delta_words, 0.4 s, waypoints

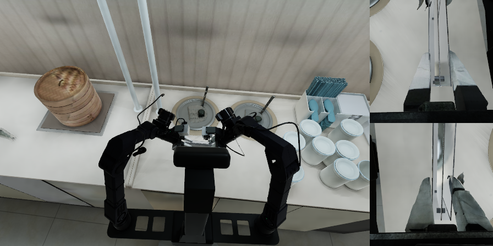R 117 831 421, -49 87 5, 11 1 99, 22. L 24 830 430, 84 53 -9, -10 -1 -99, 22. Camera 1021, 0 84 55, 100 0 0

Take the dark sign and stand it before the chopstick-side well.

R down 2 tipaway 0 close 22 L up 1 away 1 tipaway 0 open 20
